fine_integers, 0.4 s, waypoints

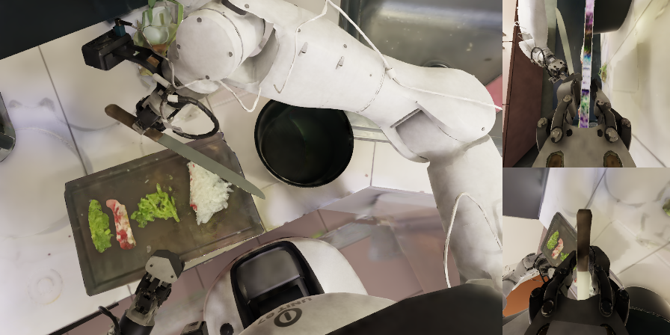R 473 97 217, 5 65 -76, 54 -66 -53, 22. L 254 148 135, 64 -77 2, 2 0 -100, 14. Camera 233 3 786, 18 -8 -98, -39 -92 0
47313,9673,21652,-23623,-6663,-3213,2202,25441,14804,13505,-6381,18007,-18185,1401

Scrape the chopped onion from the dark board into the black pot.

48961,4396,23072,-23280,-2710,-3871,0,27306,9718,15972,-6008,17824,-18329,0
